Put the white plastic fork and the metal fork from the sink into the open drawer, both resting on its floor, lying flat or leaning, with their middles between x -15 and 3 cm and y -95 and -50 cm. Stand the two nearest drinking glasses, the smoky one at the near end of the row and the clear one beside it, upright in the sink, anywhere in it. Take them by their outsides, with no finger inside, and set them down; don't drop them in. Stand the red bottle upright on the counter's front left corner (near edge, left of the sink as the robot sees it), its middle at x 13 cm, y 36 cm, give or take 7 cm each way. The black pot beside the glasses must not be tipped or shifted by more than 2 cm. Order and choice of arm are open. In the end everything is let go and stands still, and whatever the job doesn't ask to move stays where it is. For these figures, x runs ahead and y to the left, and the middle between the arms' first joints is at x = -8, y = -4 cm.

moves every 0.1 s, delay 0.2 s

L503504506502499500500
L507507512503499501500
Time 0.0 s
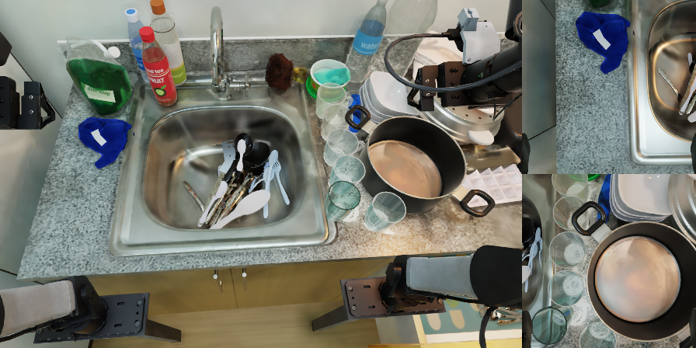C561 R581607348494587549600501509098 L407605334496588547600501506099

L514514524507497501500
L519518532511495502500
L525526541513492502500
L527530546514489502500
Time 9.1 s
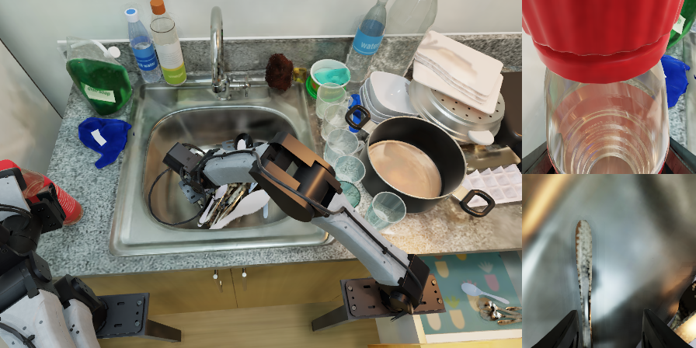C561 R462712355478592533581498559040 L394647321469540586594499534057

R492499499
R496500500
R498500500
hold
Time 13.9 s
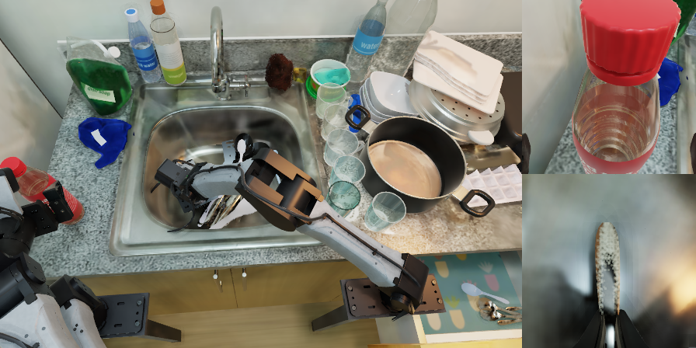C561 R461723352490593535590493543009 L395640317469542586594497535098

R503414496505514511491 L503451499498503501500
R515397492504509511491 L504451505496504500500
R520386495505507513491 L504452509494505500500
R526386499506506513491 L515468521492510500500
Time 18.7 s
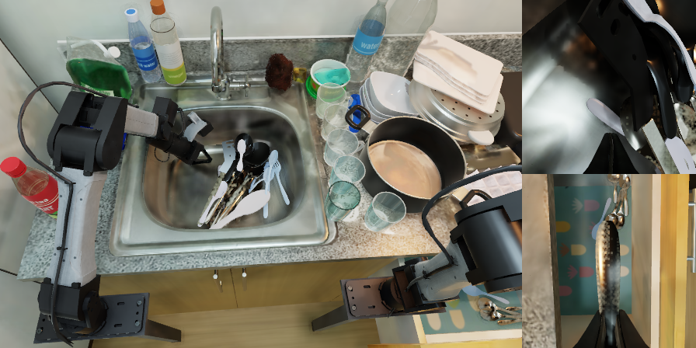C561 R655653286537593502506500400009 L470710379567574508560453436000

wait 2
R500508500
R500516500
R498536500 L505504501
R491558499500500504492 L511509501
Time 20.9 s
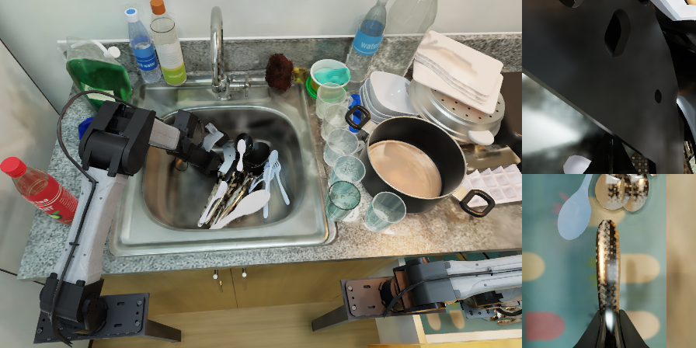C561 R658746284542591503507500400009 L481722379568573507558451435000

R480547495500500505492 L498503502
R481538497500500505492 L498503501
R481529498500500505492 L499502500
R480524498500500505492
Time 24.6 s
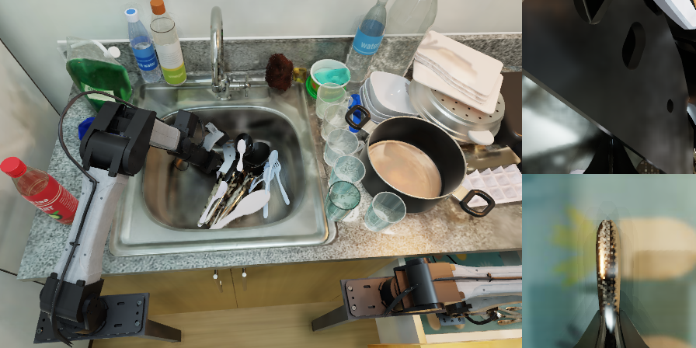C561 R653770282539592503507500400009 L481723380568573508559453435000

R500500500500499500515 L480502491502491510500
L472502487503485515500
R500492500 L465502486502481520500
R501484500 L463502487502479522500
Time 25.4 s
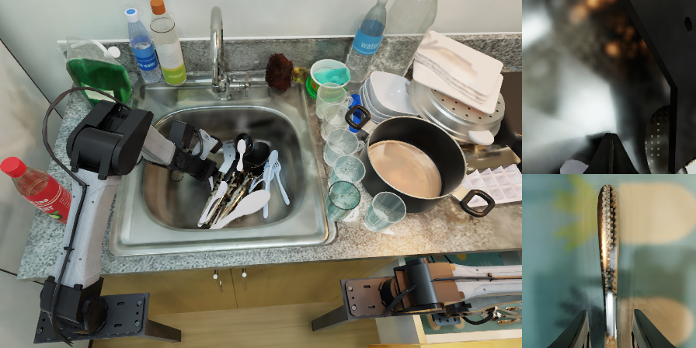C561 R648766282534594503507500400028 L473723376551582528577472443000

R519413509500500495500 L479497494499489511500
R517412510500500495500 L484493495499492508500
R516412509500501495500 L487484495498494506500
R516412508500501494500 L490475495499495504500
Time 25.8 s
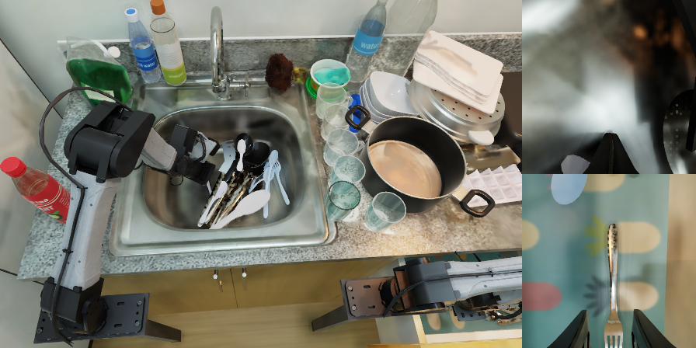C561 R650738284533594503508501400028 L469723375538586534585482451000

R516412506500502493500 L492461493500497502500
R516412505500501493500 L495447494
R514412503500501493500 L494428498506497498500
R515412502500501493500 L491414502509496497500
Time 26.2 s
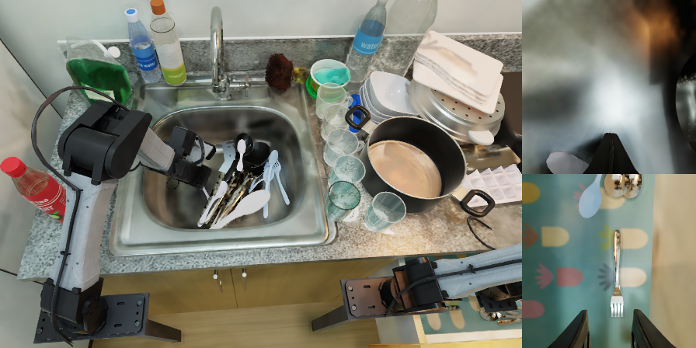C561 R650710286532595503508501400028 L464722368530591528588485455000

R521408503500501491500 L482406499511494497500
R525404504500501489500 L472406496512492498500
R517405509500498489500 L464407493512490498500
R509407514500495490500 L462409491512490499500
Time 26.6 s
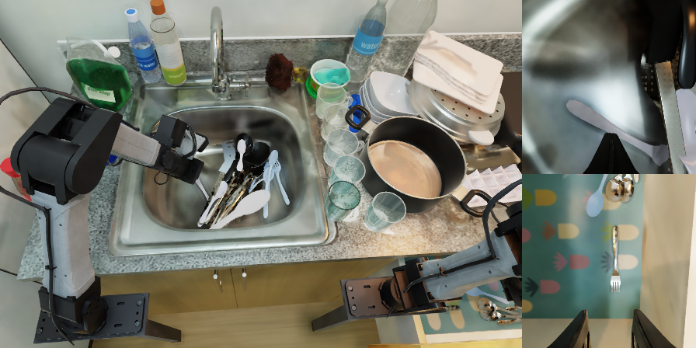C561 R649684286530595503507501400028 L459699364528590534590488457000

R494416526501489491500 L461410489511490499500
R484423536501484491500 L460413487511490500500
R470440547502479491500 L458415486511490500500
R463453553503476491500 L456417485511491501500
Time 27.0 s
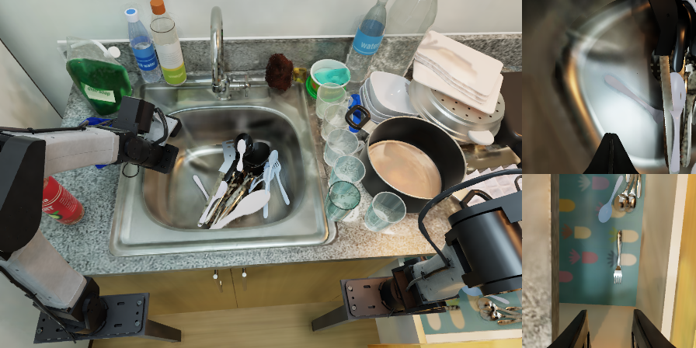C561 R646663291531595506515501401028 L448677360522588541594492466000

R455465555503474493500 L458420488511492501500
R452472555503474494500 L462419494513494501500
R449476553503475494500 L470427497513496501500
R446478551503476495500 L475437496512497501500
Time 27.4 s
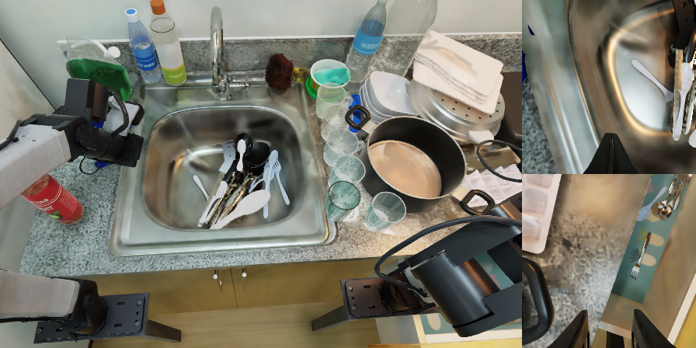C561 R628651311530594519550501413028 L431655352514588545598496479000

R442480546503477495500 L483450496511499500500
R440480542504478496500 L488458497510499500500
R438479537505479496507 L494465498509501499500
R436478534506480496507 L498470499509501499500
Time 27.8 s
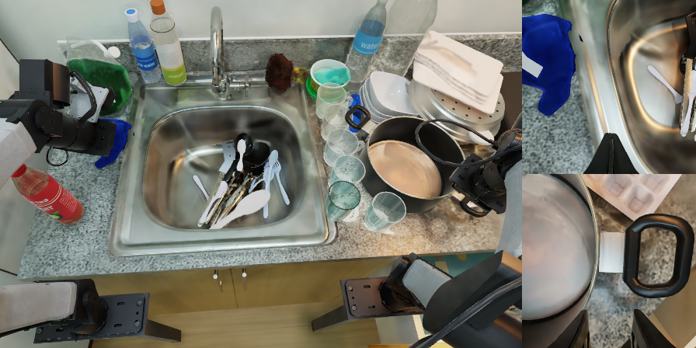C561 R609649326523594527575500433028 L424645351510587548599498483000

R434480529506480497500 L500472499509501499500
R432483526506481498500 L501473499508501498500
R430486520505481498500 L501474499508502499500
R428487516505482499500 L501474499508501499500
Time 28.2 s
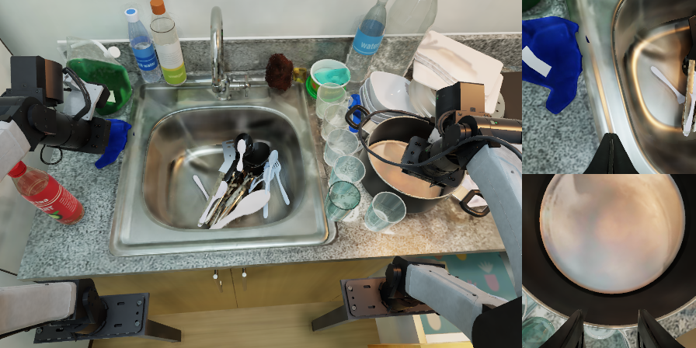C561 R584647336515593534592500461034 L423644351509587549599499484000

R427487512506483499500 L502477500507501498500
R426487510507483500500 L502485500505501498500
R424489509507483501500 L502495499
R423490508507483502500 L502500499
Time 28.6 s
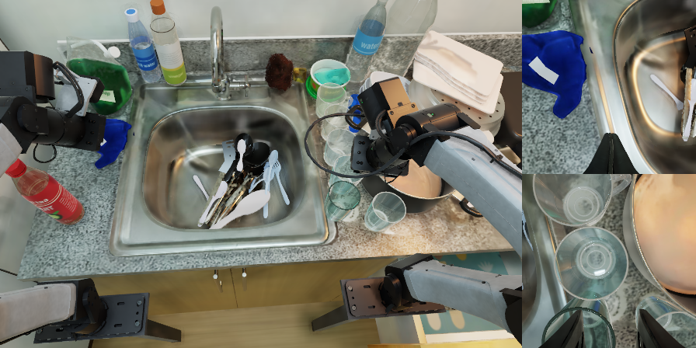C561 R557647338506593536599498489034 L423638351509584554599500483000

R423496509506484502500 L501501499
R424501509505484502500
R426510512504485501500 L500502499
R427515514504486501500
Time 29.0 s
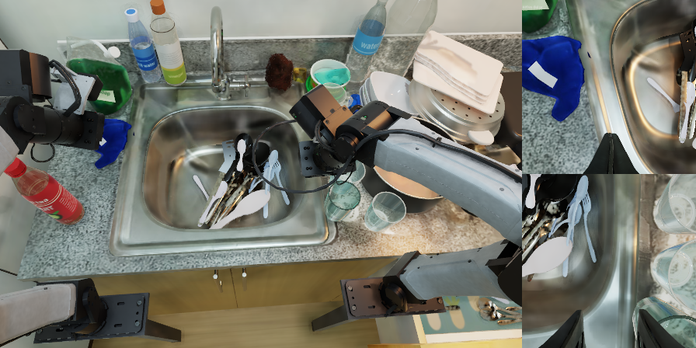C561 R531650339496592539599499514034 L423637351511583555598499482000

R430524517504487501500 L500502499
R434530518504488501500 L500502499
R440537520503489501500 L500502499
R442542521502490501500 L500502499
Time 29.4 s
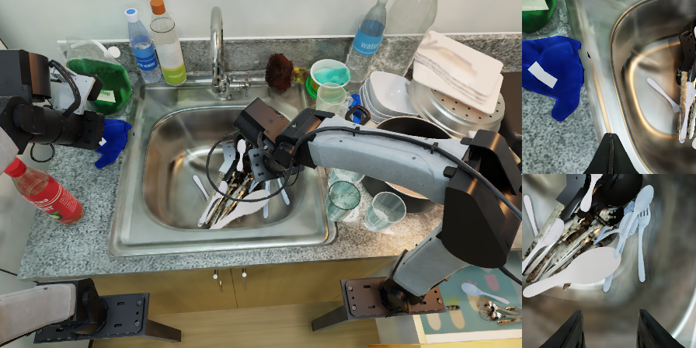C561 R505663343488592538595499530034 L423637351511583555598499482000

R445546522502492501500 L500503499
R447549522501492501500 L500502499
R448550522501493501500 L500503499
R447549522501493501500 L500502499
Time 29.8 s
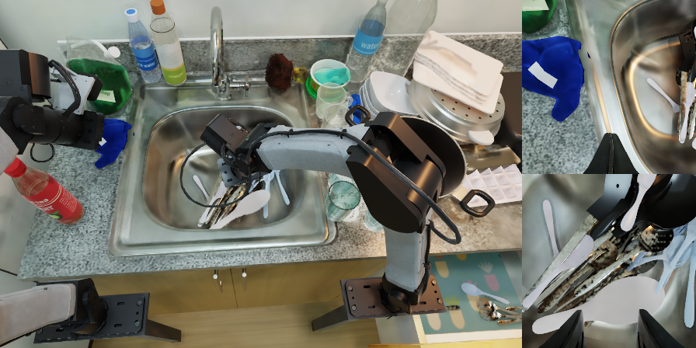C561 R490680349486592538593499537034 L423637351511583555598499482000

R448545521502493502500 L500502499
R450541520502493502500
R458532517502494502500
R462525515502495502500
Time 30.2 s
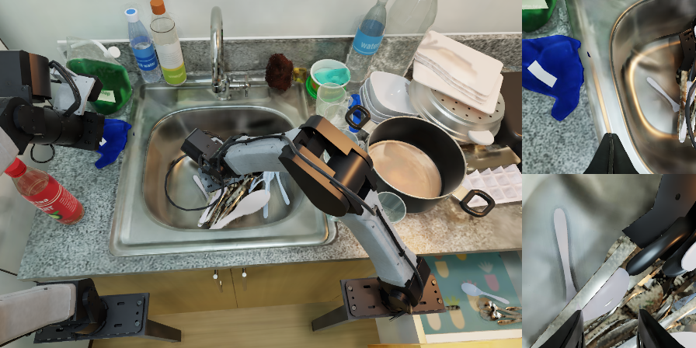C561 R475703357485592536591498542034 L423637350511583555598499482000

R470515511502496502500
R475508507502496502500
R483500503502497502500
R487496502501498502500
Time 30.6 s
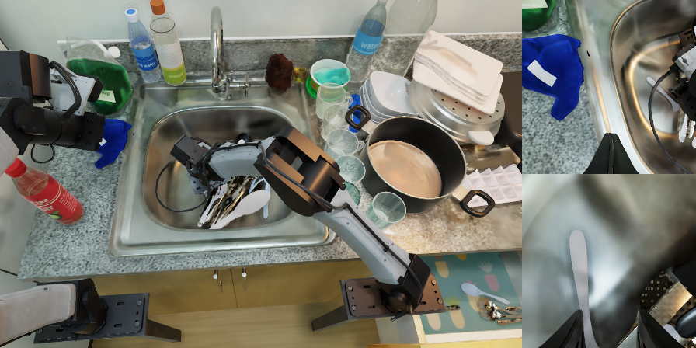C561 R467712361484592536590499545034 L423637350511583555598499482000

R489494501
R489494501
R491495501
R491495501
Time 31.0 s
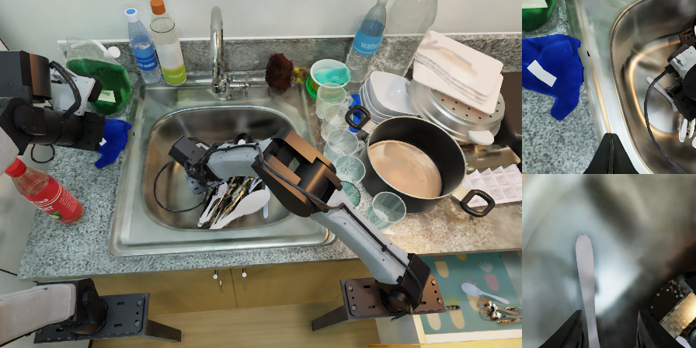C561 R466713361483592535589499545034 L423637350511583555598499482000

R492495500
R495498499
R498500499
hold
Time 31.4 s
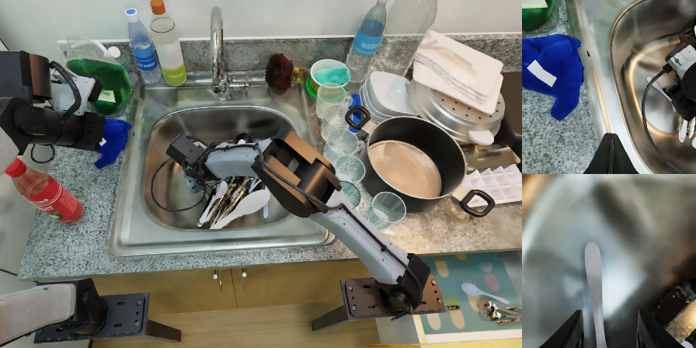C561 R464712361481591536589500546034 L423637350511583555598499482000

hold
hold
hold
hold
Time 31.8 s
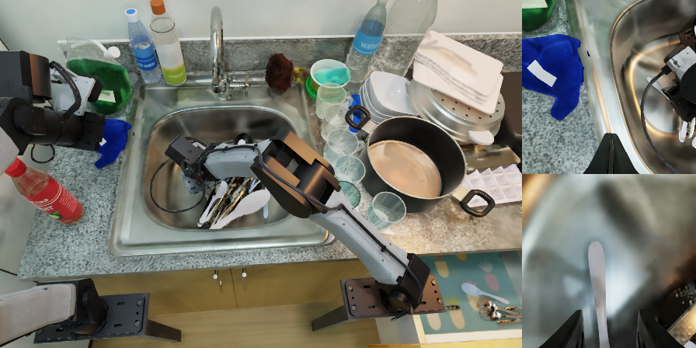C561 R464712361481591536589500546034 L423637350511583555598499482000

R498505501501498500500
R495512501501496500500
R493521500500494500500
R492527499500494500500
R494524499500495500500
R495519499
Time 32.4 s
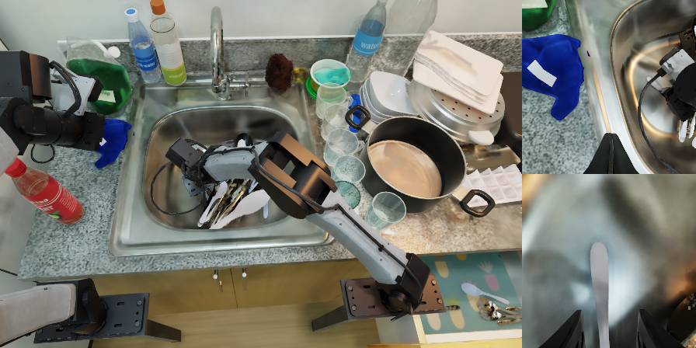C561 R463717361481591535587499550034 L423637350511583555598499482000

R495512500
R495508501
R495504501
R498504499
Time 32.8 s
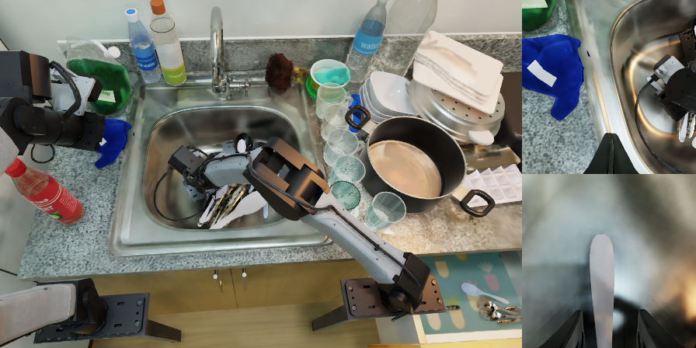C561 R462724361480592534585499552034 L423637350511583555598499482000

R499504499
R499504498
R499504498
R499504498
R500504498
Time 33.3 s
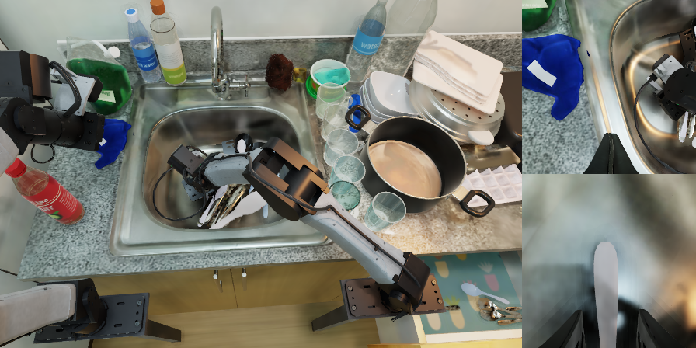C561 R461724361479591535585499552034 L423637350511583555598499482000

R501504498
R501504498
R502503498
R502503498
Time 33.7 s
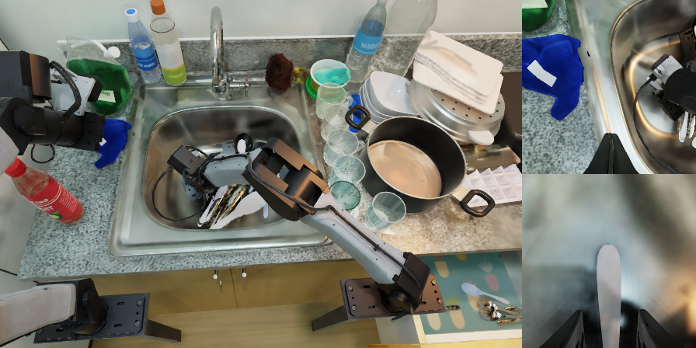C561 R461724361479591535585500552034 L423637350511583555598499482000

R502503498
R502503498
R502501498
R502499498
R502499498499500499465
R502499498499500499465
R503498500500501499488
R505499500500501499492
R504494501500501499492
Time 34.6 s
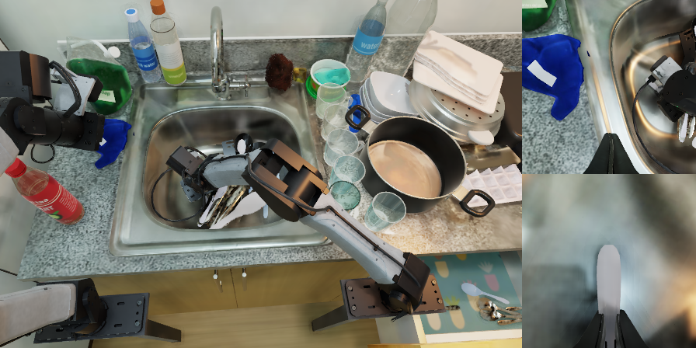C561 R460724361478591535585500553009 L423637350511583555598499482000

R503488501500501499492
R503486501500508499492
R502482502500514500492
R501481502501524500492
R498480505502532502492
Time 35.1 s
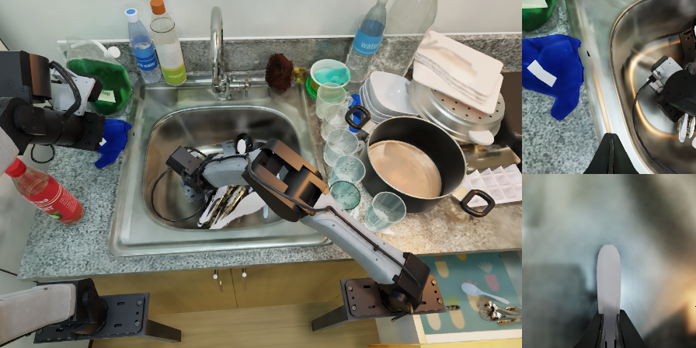C561 R461723360480592535586499551009 L423637350511583555598499482000

R496471507505534504492
R496462508506533505492
R506441505507525506492
R513422503508517507492
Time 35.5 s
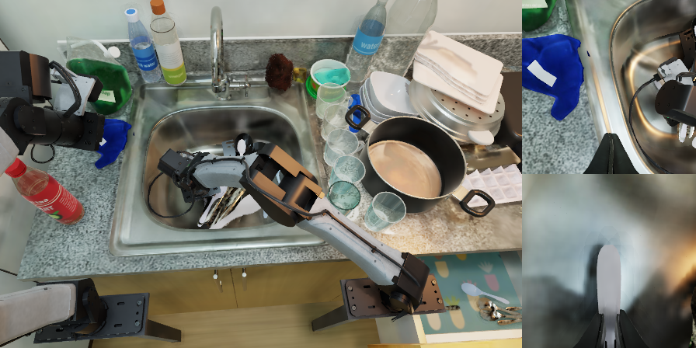C561 R464720356497594534596494526009 L423637350511583555598499482000

R527406498507511507492
R530392498508508509492
R536393497509506509492
R542404495508506507492
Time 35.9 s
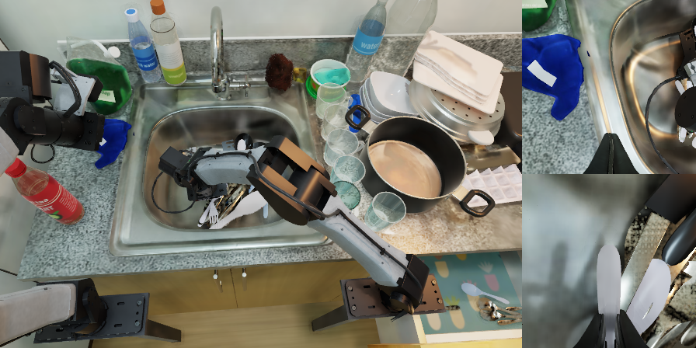C561 R472707352502594534599492515009 L423637350511583555598499482000

R548413494506506505492
R553417494505506504492
R557420495506507504492
R559422495506508505492
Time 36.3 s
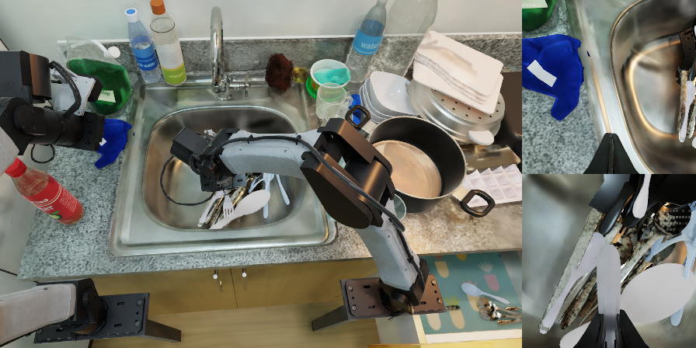C561 R486681346500593536599495514009 L423637350511583555598499482000

R565430495506510505492
R570437496506511504492
R576447498506514503492
R579454499506515503492
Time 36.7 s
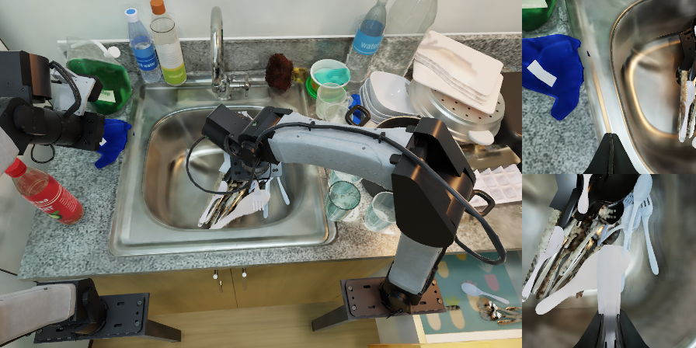C561 R505661342501593537600496507009 L423637350511583555598499482000

R583464500506517503492
R585471500506518502492
R586479500505519501492
R586484499504519501492
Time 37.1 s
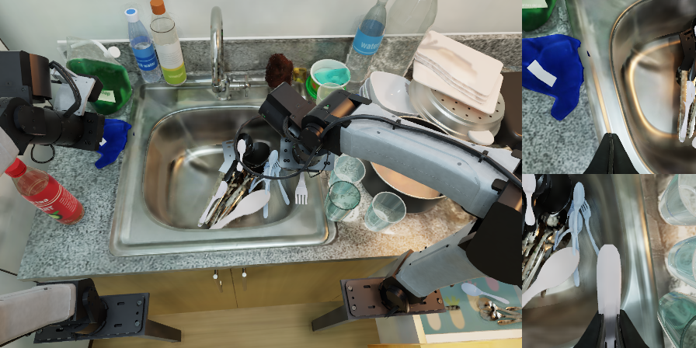C561 R530649341506592538599497490009 L423637350511583555598499482000

R586488497504519501492
R585490493503518500492
R583492487503518500492
R581494482502518500492
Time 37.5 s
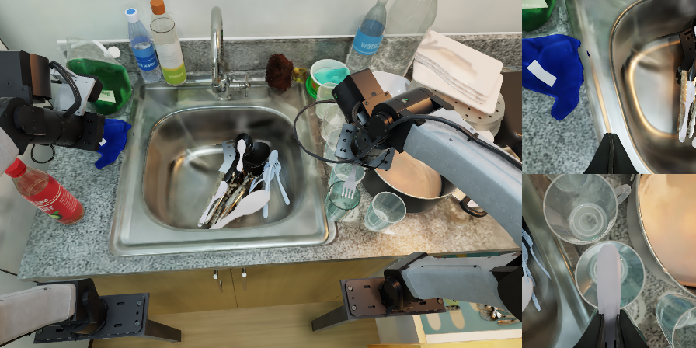C561 R559645342515592537594498465009 L423637350511583555598499482000

R579496475502518500492
R577497471502518500492
R573499465502519499492
R570500462502519499492
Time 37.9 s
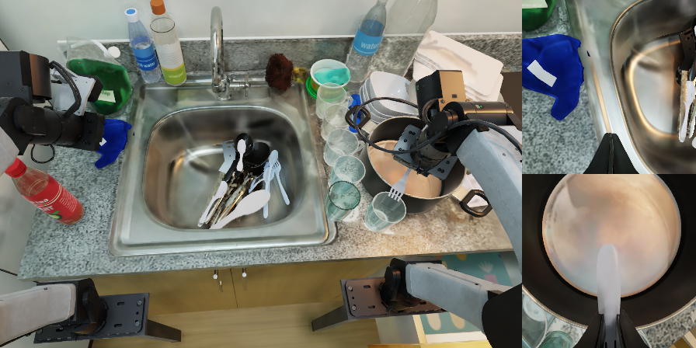C561 R588645337524592531581499441009 L423637350511583555598499482000

R566501457503519499492
R563502454503519499492
R559503449502519499492
R556504447502519499492
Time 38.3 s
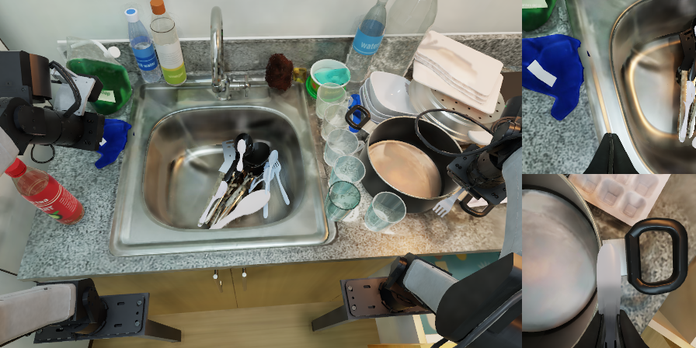C561 R617647322531593521556499417009 L423637350511583555598499482000

R554508446501519499492
R553511445501519499492
R550521447500519499492
R547529450500519499492
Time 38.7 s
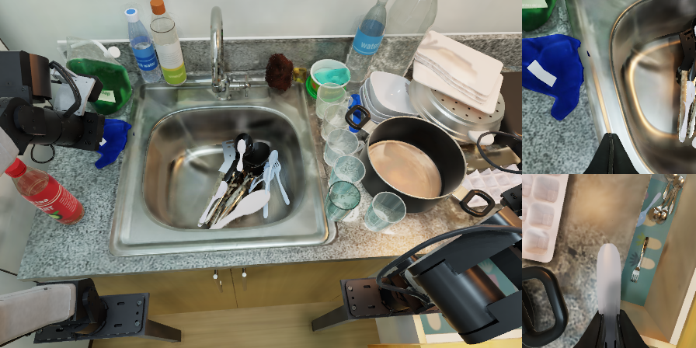C561 R638650304536593511531500405009 L423637350511583555598499482000

R536546459500515500492
R525559466500513500492
R510570478500508501492
R501575486501505501492
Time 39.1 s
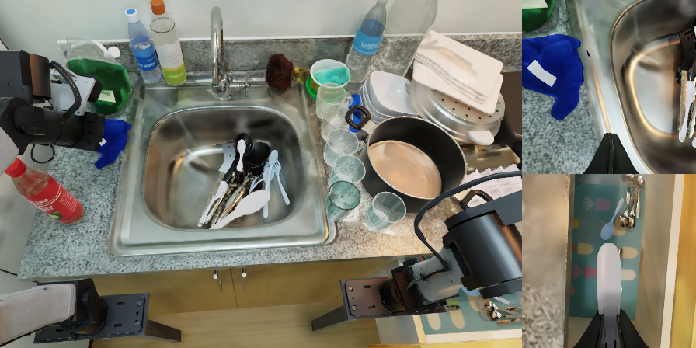C561 R654665290539592504511499401009 L423637350511583555598499482000

R495577492
R493577494
R492576496
R491576496
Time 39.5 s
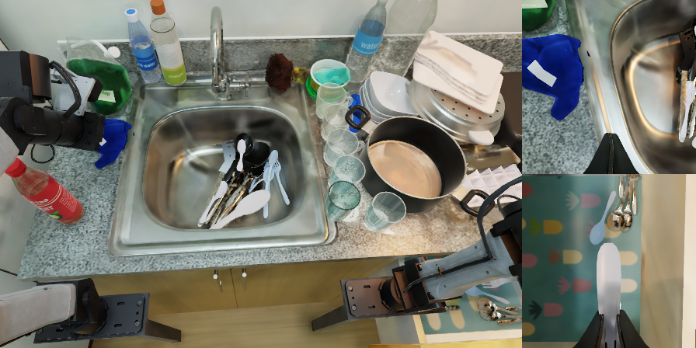C561 R656689288539592503508500400009 L423637350511583555598499482000

R491576498
R491576499
R492575501
R498573503
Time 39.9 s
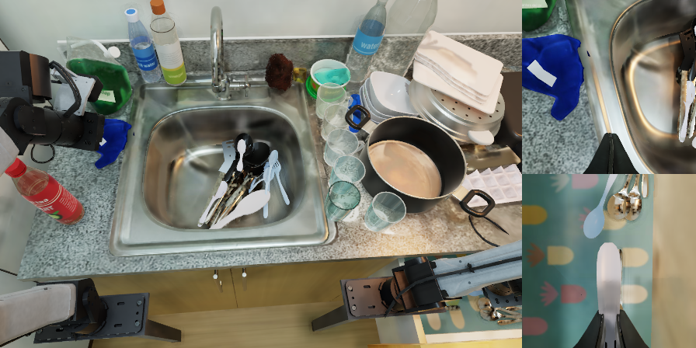C561 R655718288538592503508500400009 L423637350511583555598499482000

R508569506
R510567508500502497492
R510558507501502497492
R510550506501503496492
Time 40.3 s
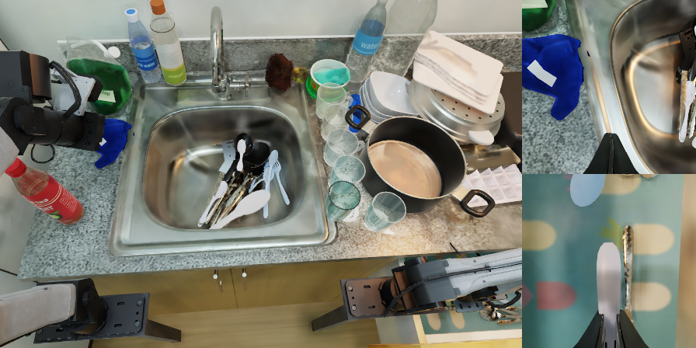C561 R650747289535594503509500400009 L423637350511583555598499482000

R513536503500503496492
R514527502500503496492
R515516501500503495492
R515510500500503495492
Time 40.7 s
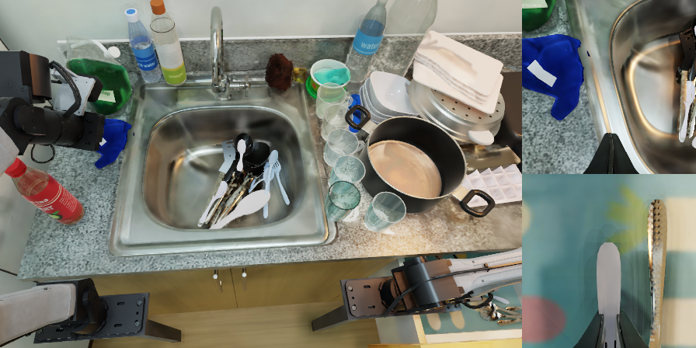C561 R648767290534594504509500400009 L423637350511583555598499482000

R514503500500503496492
R515497500500503496492
R512496500500503497492
R510496499500503497492
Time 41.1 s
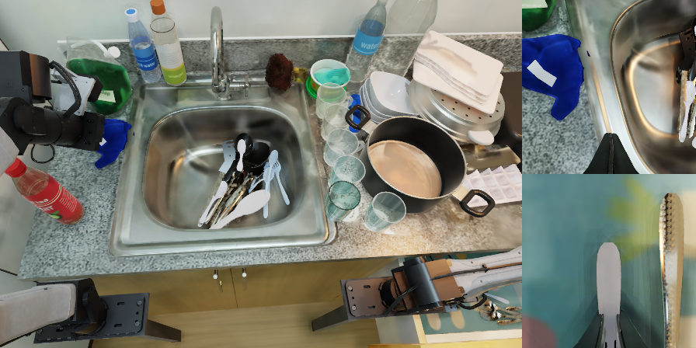C561 R649771291535594504509501400009 L423637350511583555598499482000

R509496499500502497492
R509496499499502497492
R509496499499502498492
R508496499
R507496500
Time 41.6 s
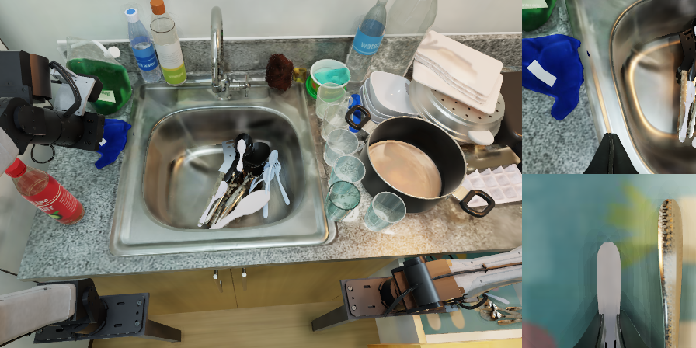C561 R650771290536593503508500400009 L423637350511583555598499482000

R506496501
R505496501
R505496501
R505497501
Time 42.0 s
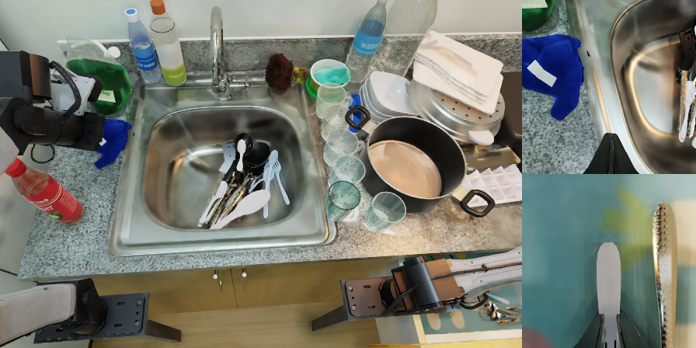C561 R651771290536593502507500400009 L423637350511583555598499482000

R505497501
R505497501
R505497501
R504497501
R502498501
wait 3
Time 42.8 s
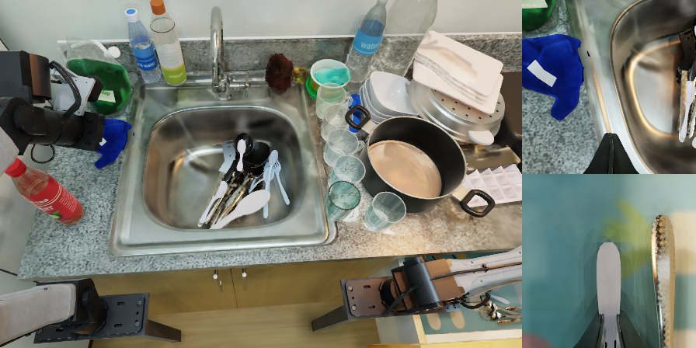C561 R652770290537593502507500400009 L423637350511583555598499482000

R499500500500500500521
R499500500500500500521
R499500500500500500515
hold
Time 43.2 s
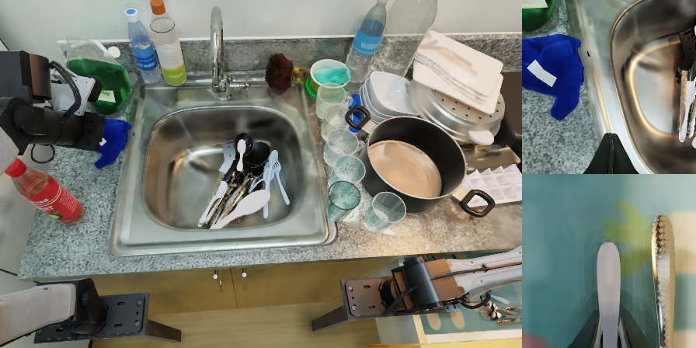C561 R652770290537593502507500400020 L423637350511583555598499482000

R499492500
R499484500
R502467499
R500455497
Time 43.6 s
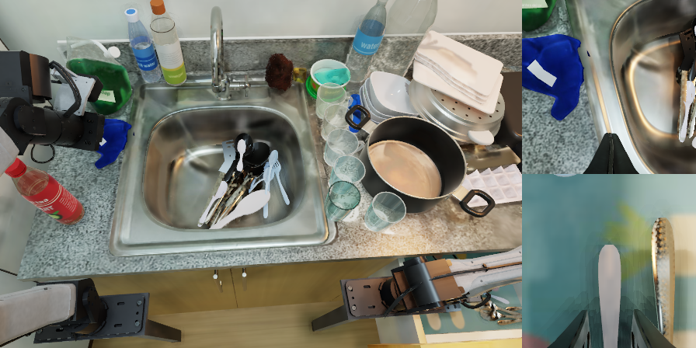C561 R653769291538593502507500400028 L423637350511583555598499482000

R499439495
R500429493
R501423492
R503422490
